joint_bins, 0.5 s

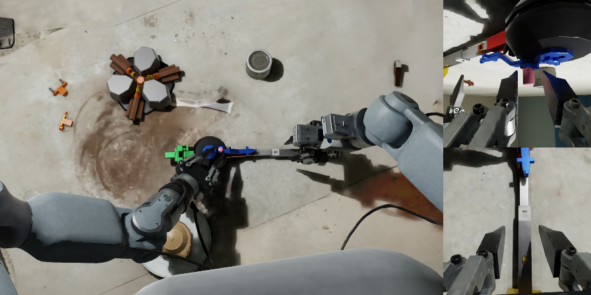R joints -57 48 -10 79 -7 -6 -51, 326 -166 50, 5 53 -85, 99 -10 0, 35. L joints 16 -60 100 -84 116 26 35, 343 -6 63, 57 -58 -58, 71 71 0, 23. Camera 117 19 1204, 20 -3 -98, -14 -99 0

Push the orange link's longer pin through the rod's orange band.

128 128 128 128 128 128 128 87 113 146 120 89 118 98 146 59
